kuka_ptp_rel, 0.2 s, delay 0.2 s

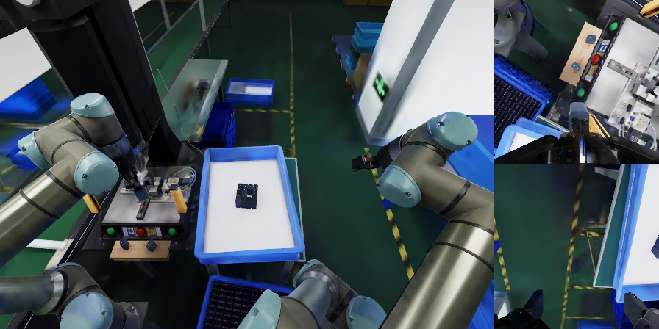R joints 45 -127 111 -95 -70 -40, 376 -438 444, 47 2 -88, -1 100 2, 88. L joints 55 -112 103 -81 -91 31, 341 303 387, 0 0 -100, 91 41 0, 4. Camera -115 -68 997, 67 2 -74, 1 -100 -1

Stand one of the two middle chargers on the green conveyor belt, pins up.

L: PTP_REL {A1 0.60, A2 -2.31, A3 1.18, A4 1.10, A5 0.01, A6 3.09}
L: GRIP(0.0)
